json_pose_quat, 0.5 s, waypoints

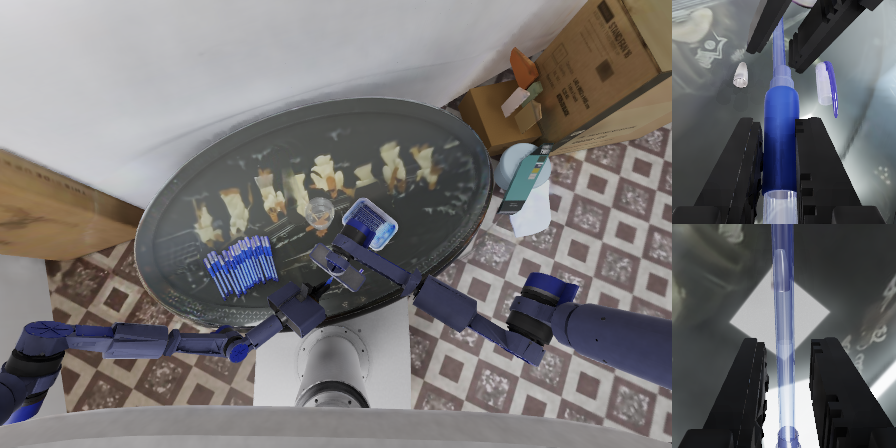R 274 -6 57, -1 -1 -100, -59 -81 1, 12. L 228 31 57, 56 -70 -44, -50 -71 49, 9. Base. Head 0 76. Camera 216 0 932, 22 0 -97, 2 -100 0
{"right": {"position": [0.274, -0.006, 0.057], "rotation": [0.004, 0.951, -0.310, -0.003], "gripper": 0.012}, "left": {"position": [0.228, 0.031, 0.057], "rotation": [0.356, 0.839, -0.133, 0.390], "gripper": 0.009}, "base": [0.000, 0.000, 0.000], "head": [0.000, 1.324]}

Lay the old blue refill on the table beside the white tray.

{"right": {"position": [0.270, -0.003, 0.056], "rotation": [0.004, 0.950, -0.311, -0.003], "gripper": 0.011}, "left": {"position": [0.223, 0.031, 0.055], "rotation": [0.356, 0.840, -0.136, 0.387], "gripper": 0.000}}
